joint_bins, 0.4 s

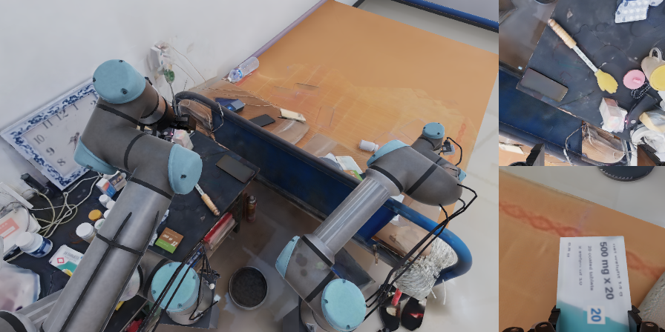R joints 47 -23 56 -142 -107 229, 691 -791 97, 2 -43 -91, -100 6 -5, 62. L joints 72 -126 112 -103 -82 -16, 373 281 606, 46 0 -89, -1 100 -1, 88. Camera -120 29 1177, 56 4 -83, 10 -99 2

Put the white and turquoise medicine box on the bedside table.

134 78 199 96 143 85 63 128 128 128 128 128 128 255
